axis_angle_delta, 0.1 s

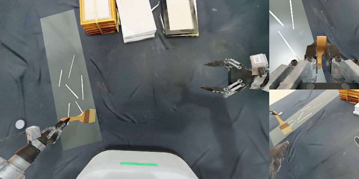R 400 -233 309, 18 90 -41, 90 -32 -31, 101. L 213 348 175, 63 -33 -70, -3 -92 40, 11. Camera 302 -1 701, 11 4 -99, 1 -100 -4

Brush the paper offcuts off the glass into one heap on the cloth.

right position: 0.0 0.0 0.0; rotation: -0.25 0.77 -0.58 0.1; gripper: 10.1
left position: -0.1 0.2 -0.7; rotation: -0.55 0.60 0.58 1.8; gripper: 0.0
